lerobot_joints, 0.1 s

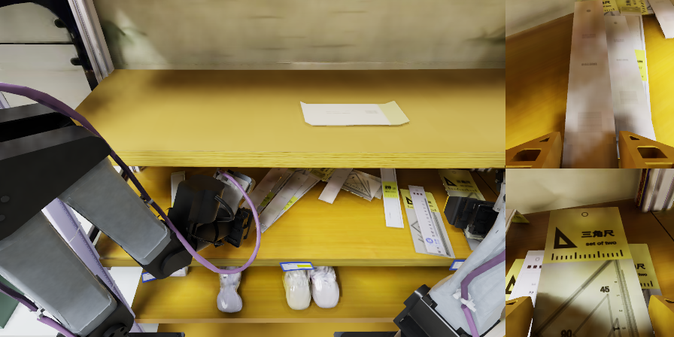R joints -61 91 23 32 -48 -25, 262 -451 63, 91 -11 -40, -15 -99 -6, 74. L joints -39 87 11 48 -5 -2, 270 30 43, 74 -48 -47, -55 -83 -1, 34. Camera -155 6 526, 76 1 -65, 0 -100 -1
{"right_j1.pos": -61.3, "right_j2.pos": 91.3, "right_j3.pos": 22.9, "right_j4.pos": 31.7, "right_j5.pos": -48.1, "right_j6.pos": -25.3, "right_grip.pos": 80, "left_j1.pos": -39.1, "left_j2.pos": 87.1, "left_j3.pos": 11.3, "left_j4.pos": 47.9, "left_j5.pos": -5.3, "left_j6.pos": -2.2, "left_grip.pos": 36}

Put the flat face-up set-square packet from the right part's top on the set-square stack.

{"right_j1.pos": -62.3, "right_j2.pos": 96.6, "right_j3.pos": 24.0, "right_j4.pos": 39.3, "right_j5.pos": -43.4, "right_j6.pos": -23.3, "right_grip.pos": 69, "left_j1.pos": -39.1, "left_j2.pos": 87.1, "left_j3.pos": 11.3, "left_j4.pos": 47.9, "left_j5.pos": -5.3, "left_j6.pos": -2.2, "left_grip.pos": 29}
